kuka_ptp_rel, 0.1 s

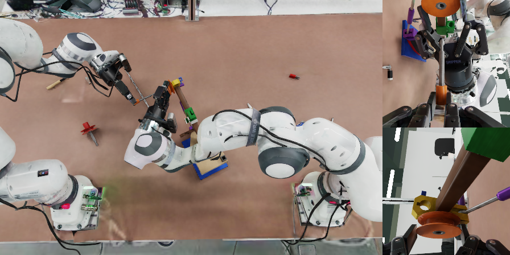R joints 66 62 23 -65 -100 74 -148, 396 116 209, 94 -33 -7, -8 -4 -100, 64. L joints 10 27 -21 -119 -45 84 62, 335 255 210, -73 -65 -21, -20 -9 98, 15. Camera -85 18 1042, 34 0 -94, -1 -100 -1

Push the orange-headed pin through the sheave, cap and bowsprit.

R: GRIP(22.8)
L: PTP_REL {A1 -0.24, A2 1.36, A3 -0.33, A4 1.00, A5 -0.91, A6 -0.68, A7 -0.74}
L: GRIP(0.3)
